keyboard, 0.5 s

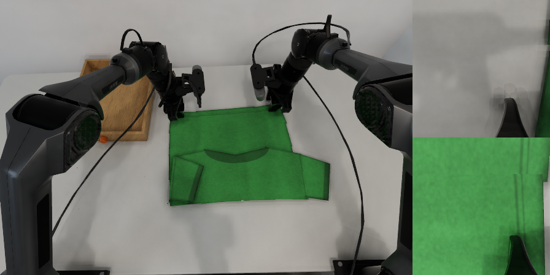R 163 604 452, -16 99 4, -6 -5 100, 31. L -101 604 438, 14 99 9, 8 8 -99, 35. Camera 621, -3 87 49, 100 4 0

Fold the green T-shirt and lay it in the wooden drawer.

R> r1 x31 L> r1 x35
